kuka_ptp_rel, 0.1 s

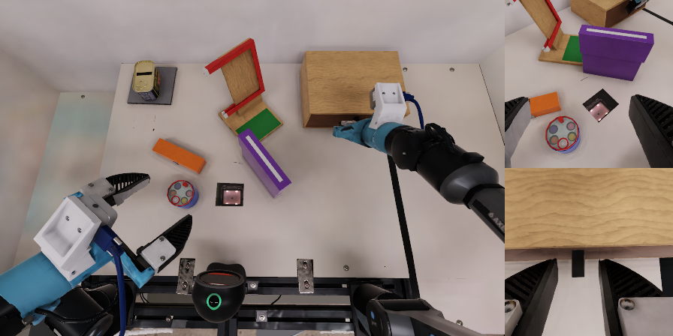R joints 0 94 -50 -4 16 5, 406 -283 56, 57 0 -82, -1 -100 0, 37. L joints -36 38 -32 -10 34 13, 194 127 200, 62 -54 -57, -66 -75 0, 92. Camera 142 -26 585, 28 1 -96, 0 -100 -1

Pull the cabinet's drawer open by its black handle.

R: GRIP(31.7)
L: GRIP(92.9)
